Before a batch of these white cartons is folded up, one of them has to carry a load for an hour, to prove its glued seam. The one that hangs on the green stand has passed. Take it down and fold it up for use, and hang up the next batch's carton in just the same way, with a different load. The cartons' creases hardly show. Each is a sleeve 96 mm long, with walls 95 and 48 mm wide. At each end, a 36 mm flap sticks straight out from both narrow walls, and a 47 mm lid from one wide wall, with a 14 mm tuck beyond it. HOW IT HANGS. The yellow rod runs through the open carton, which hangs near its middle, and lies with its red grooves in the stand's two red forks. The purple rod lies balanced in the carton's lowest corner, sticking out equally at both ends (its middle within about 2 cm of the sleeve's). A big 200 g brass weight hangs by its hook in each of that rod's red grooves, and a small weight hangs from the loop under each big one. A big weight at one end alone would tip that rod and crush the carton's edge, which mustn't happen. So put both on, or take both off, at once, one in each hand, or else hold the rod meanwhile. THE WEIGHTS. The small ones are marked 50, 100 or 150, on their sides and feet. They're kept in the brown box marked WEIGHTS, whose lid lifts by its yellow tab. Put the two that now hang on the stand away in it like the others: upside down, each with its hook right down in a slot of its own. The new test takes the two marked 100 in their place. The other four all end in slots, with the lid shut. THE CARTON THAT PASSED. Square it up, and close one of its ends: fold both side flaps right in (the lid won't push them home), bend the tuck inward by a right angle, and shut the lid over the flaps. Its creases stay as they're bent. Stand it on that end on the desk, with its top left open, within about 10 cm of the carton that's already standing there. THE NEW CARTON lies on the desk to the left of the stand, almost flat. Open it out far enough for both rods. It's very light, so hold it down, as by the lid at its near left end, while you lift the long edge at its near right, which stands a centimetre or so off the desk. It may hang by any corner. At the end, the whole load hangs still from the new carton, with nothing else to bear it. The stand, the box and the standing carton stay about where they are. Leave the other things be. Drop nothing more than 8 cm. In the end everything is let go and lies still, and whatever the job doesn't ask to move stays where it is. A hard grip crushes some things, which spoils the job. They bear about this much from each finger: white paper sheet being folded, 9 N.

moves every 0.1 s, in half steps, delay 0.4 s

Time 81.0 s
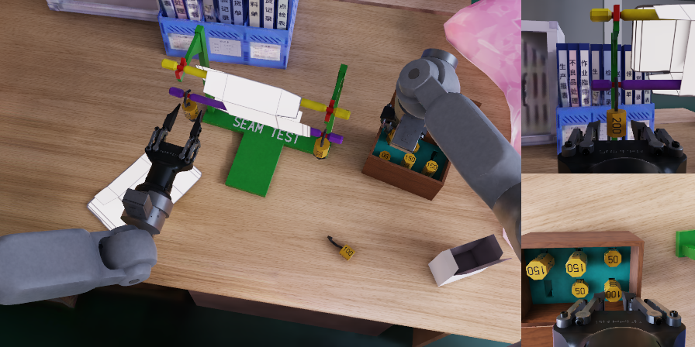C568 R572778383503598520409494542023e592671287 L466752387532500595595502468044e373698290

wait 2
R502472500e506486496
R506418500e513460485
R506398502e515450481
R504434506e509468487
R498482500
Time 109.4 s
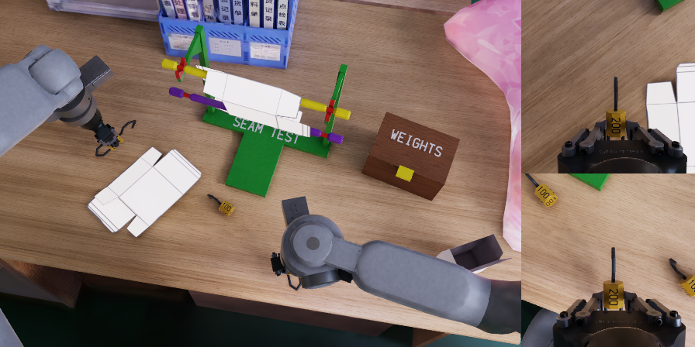C568 R516787316496599515598501520027e604705275 L421786385510599510566501425027e395656308

R502498506 L494504504e535490514
R502502506 L496506504e535486512
R498506502e493464514 L494506504
R498508502e491458517 L496506502
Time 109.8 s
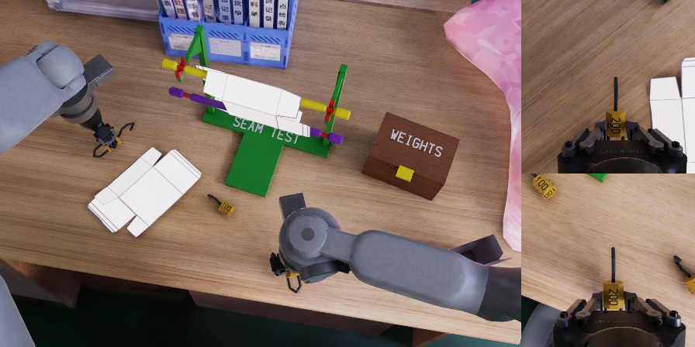C568 R515788315497600509598501520027e602699278 L420788385507600506565500424027e402654312

R504506506 L500508502
R502506506 L500508502e531492510
R500508504 L500508502e537490512
R498506502e491478511 L496504502
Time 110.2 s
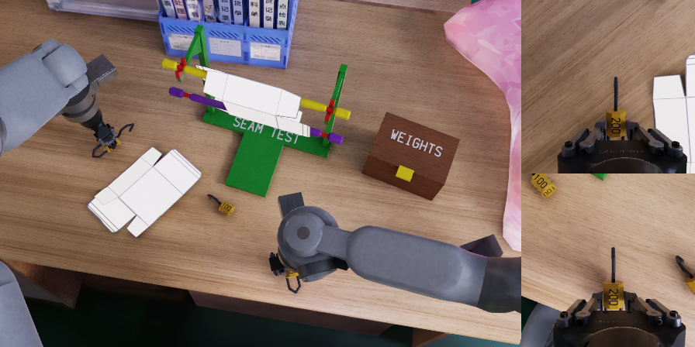C568 R515790315497600509598501520027e601693280 L419789385506600505565500424027e408654314

R498504500e493476510 L496500502
R500498504
R498498504
R498498502
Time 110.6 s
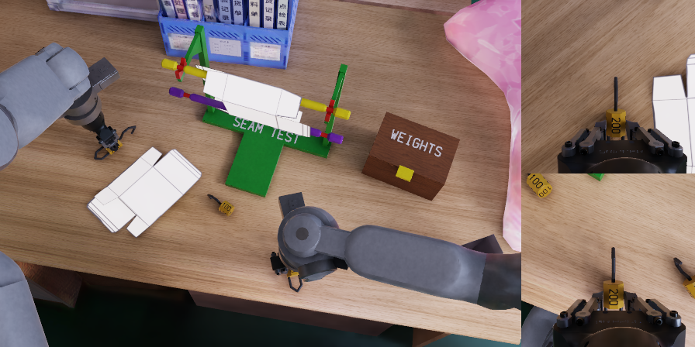C568 R516791315497600509598501520027e601691281 L419791385506600505565500424027e411653315

hold
hold
hold
R500498500500500500518 L500500502500500500518
R500498500500500500518 L500500502500500500518
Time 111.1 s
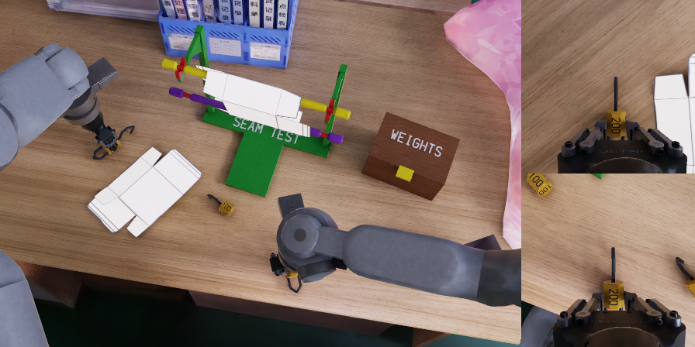C568 R516791316497600509598501520027e600689282 L419791385506600505565500424027e411653315

R500500502500500500515 L500500500500500500516
R500500500500500500505 L500502498500500498505
hold
hold
hold
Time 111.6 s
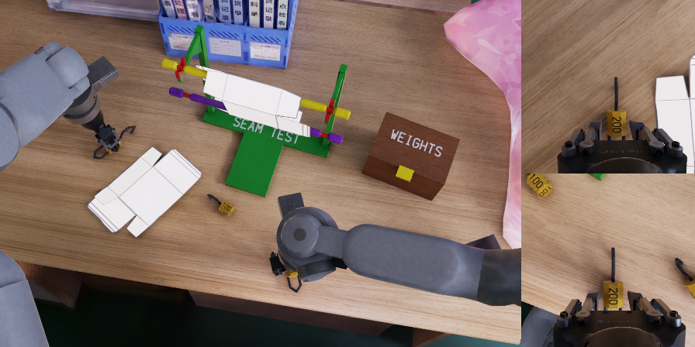C568 R516791316497599510598501520043e600688282 L419791386506600506565500424043e411653315

hold
hold
hold
hold
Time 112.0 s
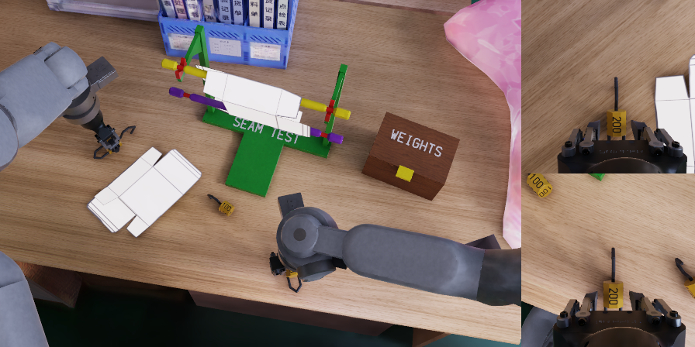C568 R516791316497599510598501520043e600688282 L419791386507600506565500424044e409653315

L502496502502502498500e492500496
L513488509505506488500e465502486
L523474519513512475500e432506472
L528452528520516465500e407512457
L526430533526518460500e390518440
L516406537532520460500e386528426
L502388536536522462500e389536416
L484380533540520468500e399542412
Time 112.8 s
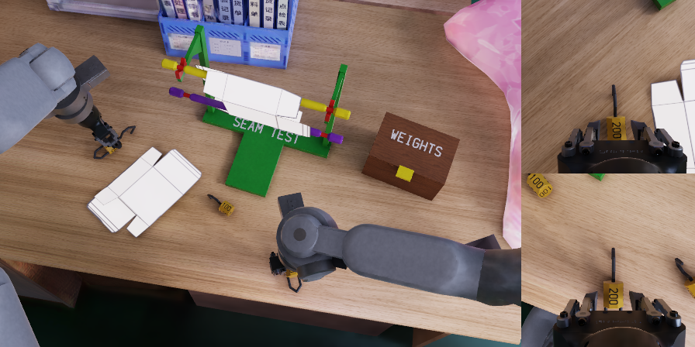C568 R516791316497599510598501520043e600688282 L423786389523597513558497419044e398656309

L467384524541518474500e413542411
L461398512537514482500e431540420
L460420506529510488500e452534437
L478448501518506493500e474522461
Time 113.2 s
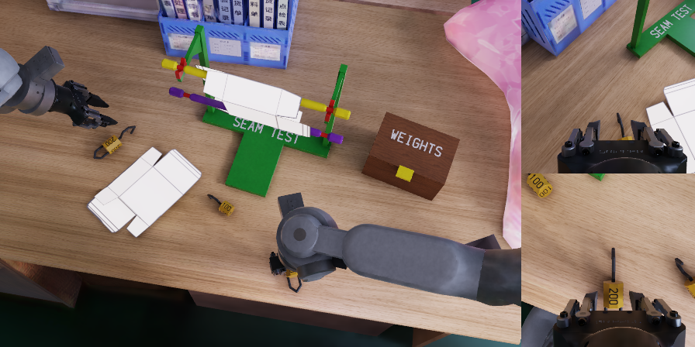C568 R516791316497599510598501520043e600688282 L422766396550582529544505410044e377662294

L492478502506502498500e491508486
L502492502
hold
hold
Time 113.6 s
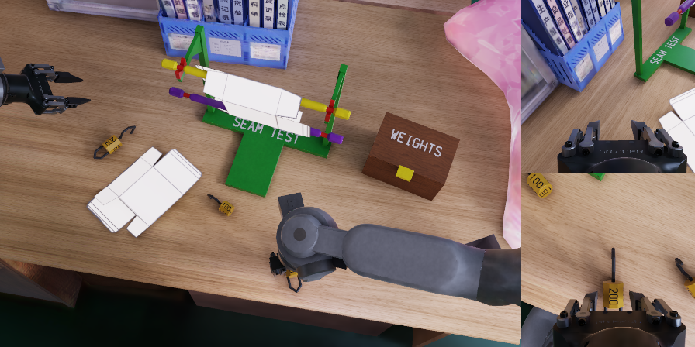C568 R516791316497599510598501520043e600688282 L414750397559569541538520410044e365668281

hold
hold
L504500500e500502500
L514498501504504502500e500504502
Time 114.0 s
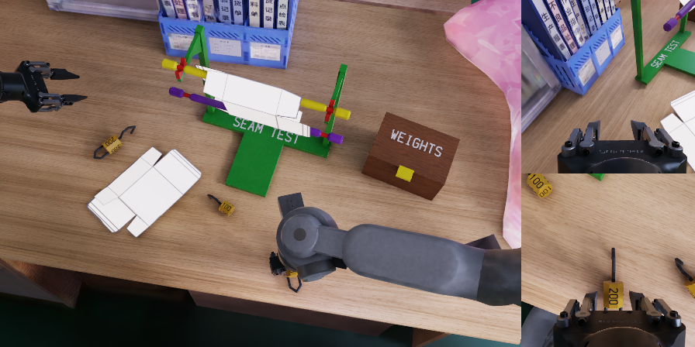C568 R516791316497599510598501520043e600688282 L414749398560569540538520410044e364669280

L528498500506510502500e502508506
L542498498506514500500e505512510
L556496497508518500500e505514512
L568494498512522501500e507518514
L576492496514524501500e507522516
L580492492514526501500e507526516
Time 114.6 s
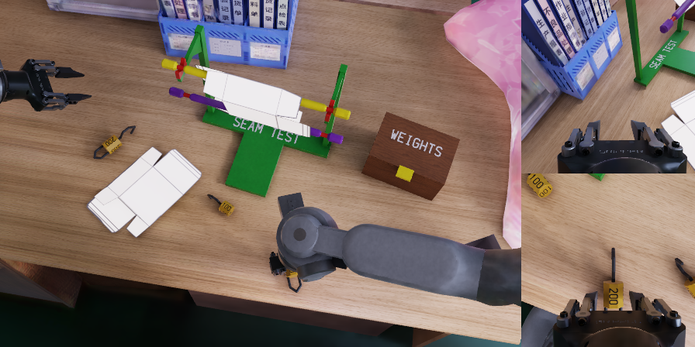C568 R516791316497599510598501520043e600688282 L419749398561568539532524408044e365671281

L582490489516528499500e507530516
L583488487518528499500e507532514
L579490486518528499500e507536512
L577486484520528497500e507538510
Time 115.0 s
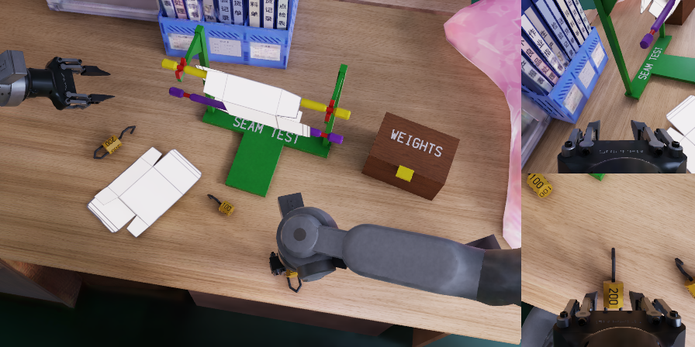C568 R516791316497599510598501520043e600688282 L433747397566566535516533407044e366675283

L571486482520526497500e506540506
L561484483520522497500e504542502
L555484481520522497500e504542500
L545484483520520497500e504540496
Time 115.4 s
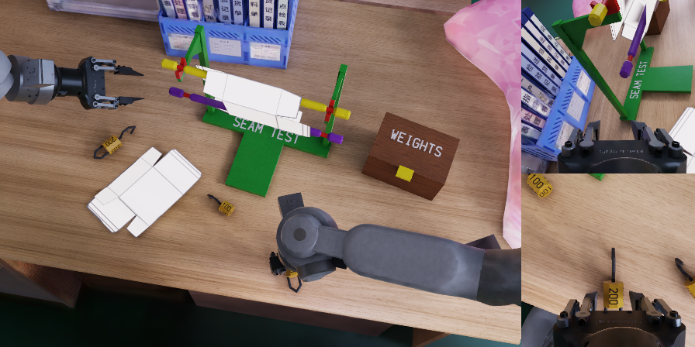C568 R516791316497599510598501520043e600688282 L449745395573561529497546411044e368682286

L535484484520516497500e502540494
L525486487518514497500e501538490
L519486489516512497500e502534492
L514488491514510499500e502528492
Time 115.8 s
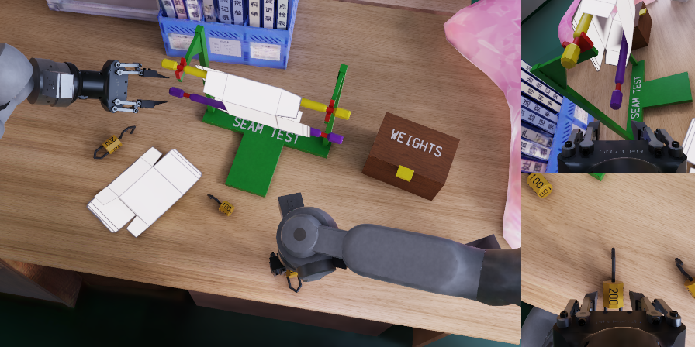C568 R516791316497599510598501520043e600688282 L460742392578556526485558420044e368691286

L508490492512508499500e499524490
L504490492510506499500e499520490
L502494494508504500500e500514492
L504496496506502500500e500508496
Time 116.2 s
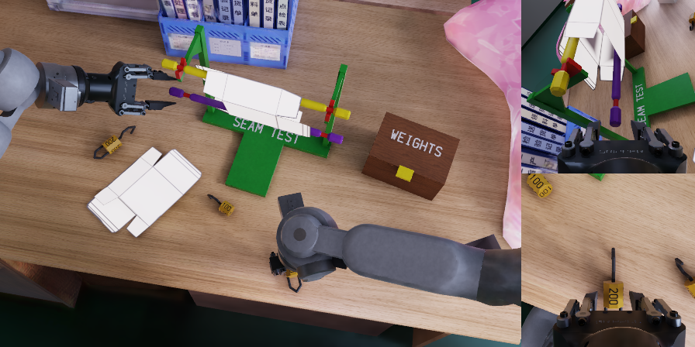C568 R516791316497599510598501520043e600688282 L463740390581553526479567429044e369697284

L504498498e500504498
L504498498
hold
hold
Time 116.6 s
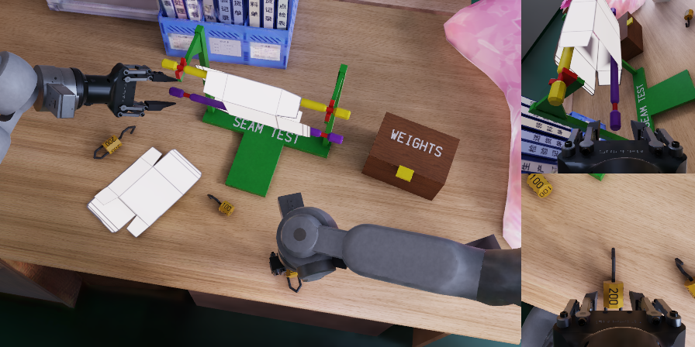C568 R516791316497599510598501520043e600688282 L463739389582551527477571434044e368700283

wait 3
L502500500500500500460
L502500500500500500460
L502498500500500500468
L500500500500500500486
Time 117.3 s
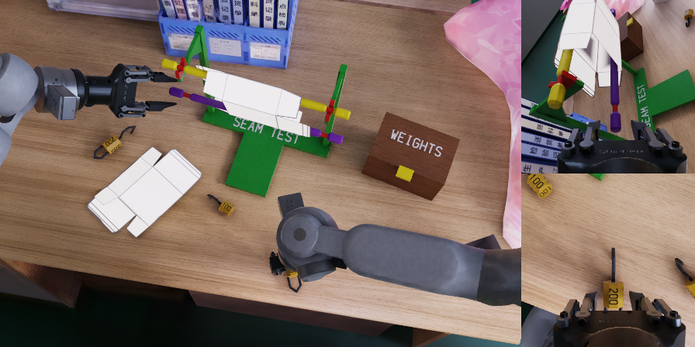C568 R516791316497599510598501520043e600688282 L464739389582551527477572434044e368701282

L500500500500500500486
L500500500500500500486
hold
hold
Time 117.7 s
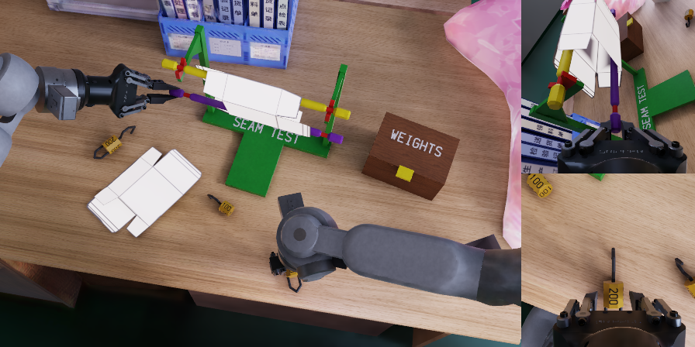C568 R516791316497599510598501520043e600688282 L464739388582551527477572434015e368701282

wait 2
L473484514504500498490e500500498
L408452537514500493490e496502492
L349430557522498491490e491500486
L357444550520494495490e491498488
L425476526508494498490e496500494
L482496507
hold
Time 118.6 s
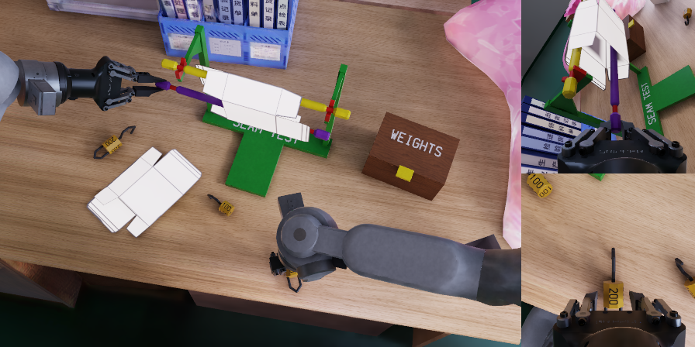C568 R516791316497599510598501520043e600688282 L449730393584545529478578442015e368701281

hold
hold
hold
hold
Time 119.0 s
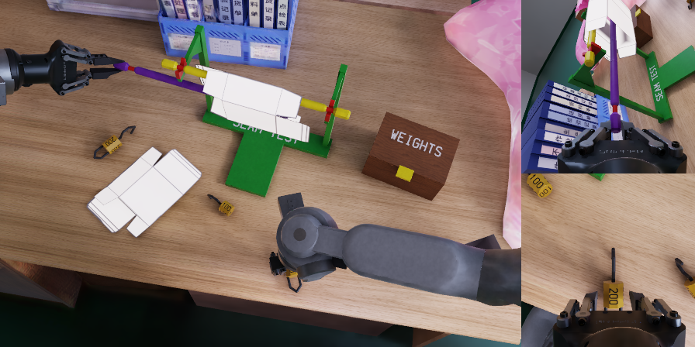C568 R516791316497599510598501520043e600688282 L440728396584544532479580444015e367701280

hold
Le500502498
L496502498e498506494
L490504497500496498490e497510488
L482510495498494496490e495516482
L475508491498494496490e495520478
L467508492500492496490e495522474
L461510490500490496490e492524468
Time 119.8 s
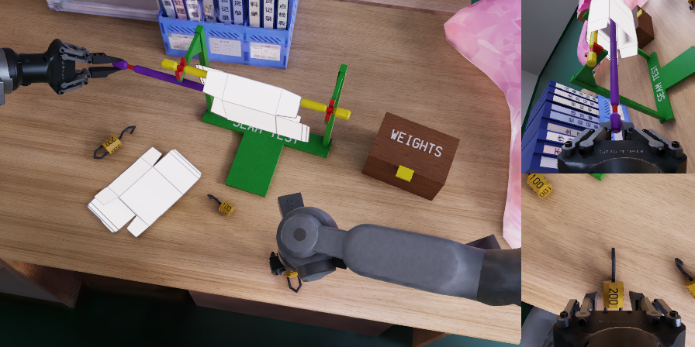C568 R516791316497599510598501520043e600688282 L439727396584543533481581444015e367703279

L453510487498488496490e492524464
L445508485498488498490e490522461
L437508486500486498490e490520459
L431506484500484498490e489518455
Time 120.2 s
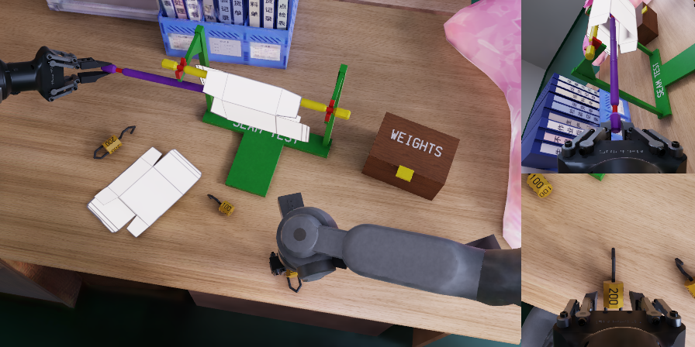C568 R516791316497599510598501520043e600688282 L432729395583540538487581443015e366707274

L425504480498484500490e489514453
L421500478500486502490e487508455
L421498478500484504490e487504455
L423498476500484506490e489502455
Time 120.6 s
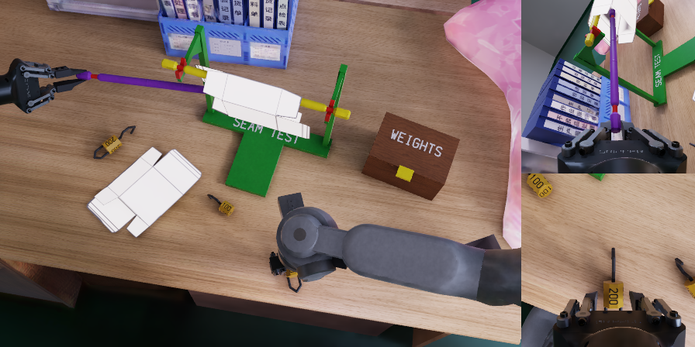C568 R516791316497599510598501520043e600688282 L419730392580539546495581441015e364711266

L429492476500486506490e490498459
L435492478500488506490e490496465
L443492479500490506490e492494468
L453492483500492504490e493494474
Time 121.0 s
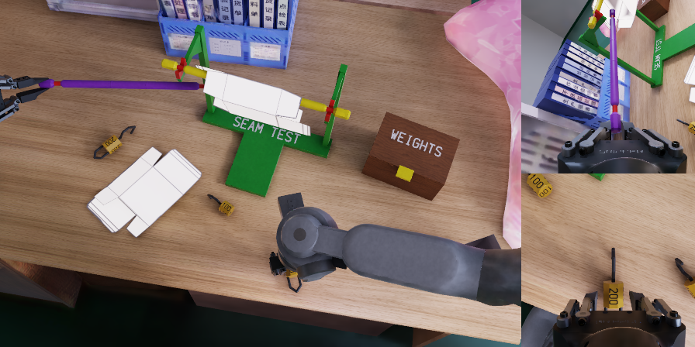C568 R516791316497599510598501520043e600688282 L402730388573540555500581441015e361712256

L465494488500494504490e495494482
L481498491e497498488
L494500496e500500496
hold
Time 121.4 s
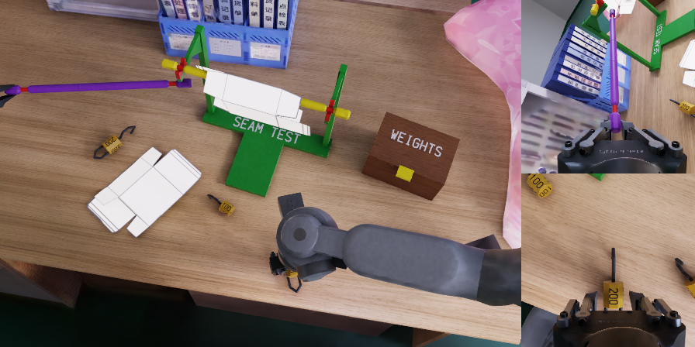C568 R516791316497599510598501520043e600688282 L390728384567542561502581441015e360711250

hold
hold
hold
L496512502494496498490e502502500
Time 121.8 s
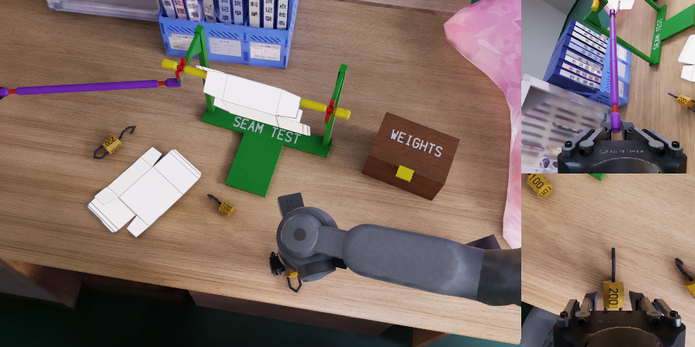C568 R516791316497599510598501520043e600688282 L387727383566543562502581441015e359711248

L484540507484490493490e504506506
L469578512471480488490e507510514
L459614512459472480490e509514522
L456638506449468477490e512516529
L456650496443466477490e514514535
L461650486441464477490e514512535
